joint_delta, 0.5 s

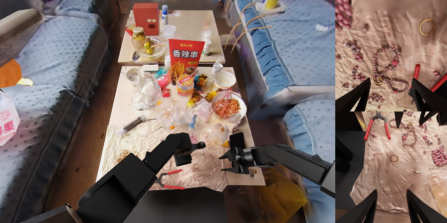R joints -13 41 57 -67 10 42 -20, 344 -208 85, -2 70 -71, 100 3 1, 45. L joints 12 4 -41 57 -9 -36 -68, 387 -20 58, -3 5 -100, -97 -23 2, 64. Torso joints 60. Base. Camera 216 27 771, 50 1 -87, 0 -100 -1

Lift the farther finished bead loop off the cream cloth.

R500500500500501500499501 L535526449409507542543501
